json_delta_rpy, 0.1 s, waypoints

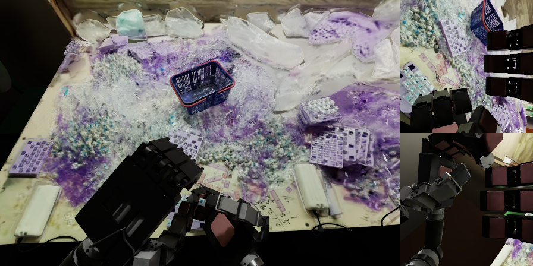R 295 -4 190, 90 11 43, 12 88 -46, 21, tips -20 92 161, -35 118 147, -40 132 118, -38 150 92. L 305 16 235, -7 -97 -23, -100 8 -5, 32, tips -20 -99 156, -33 -130 148, -40 -149 123, -38 -168 97. Camera 215 1 619, 53 -3 -85, -3 -100 2

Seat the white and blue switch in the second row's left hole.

{"right": {"position": {"x": -0.5, "y": 0.9, "z": 0.3}, "rotation": {"roll": -0.1, "pitch": -0.3, "yaw": -0.3}, "grip": 0.17, "thumb": {"thumb_x": -0.5, "thumb_y": 0.0, "thumb_z": -0.1}, "index": {"index_x": -0.7, "index_y": -0.2, "index_z": -0.2}, "middle": {"middle_x": 0.3, "middle_y": -1.1, "middle_z": -0.9}, "ring": {"ring_x": 0.1, "ring_y": 0.1, "ring_z": 0.1}}, "left": {"position": {"x": -4.0, "y": -31.3, "z": -11.0}, "rotation": {"roll": -0.8, "pitch": 0.3, "yaw": -0.4}, "grip": 0.25, "thumb": {"thumb_x": -0.4, "thumb_y": 0.2, "thumb_z": 0.2}, "index": {"index_x": 0.0, "index_y": 0.1, "index_z": -0.1}, "middle": {"middle_x": 0.0, "middle_y": 0.1, "middle_z": -0.1}, "ring": {"ring_x": 0.2, "ring_y": -0.7, "ring_z": 0.5}}}
